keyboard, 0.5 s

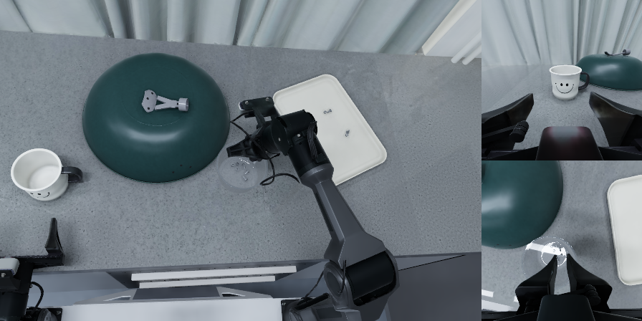R 154 745 361, -11 96 26, 96 3 29, 15. L -304 778 176, -8 12 99, 100 2 7, 100. Camera 847, 15 90 40, 99 -16 0

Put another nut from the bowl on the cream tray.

R> a16 f42 s12 k6 q2 l3 x1
